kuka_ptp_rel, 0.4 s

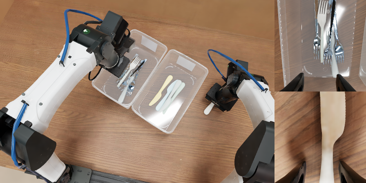R joints -3 122 86 -54 -1 26, 395 -279 13, -1 2 -100, -50 -87 -1, 41. L joints -16 109 101 -67 1 5, 405 127 165, 22 -9 -97, -36 -93 0, 40. Camera 148 2 748, 29 6 -95, 20 -98 0

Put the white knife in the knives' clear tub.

R: PTP_REL {A1 -0.05, A2 0.23, A3 0.41, A4 -0.42, A5 -0.11, A6 -0.21}
R: GRIP(0.0)
L: GRIP(42.0)
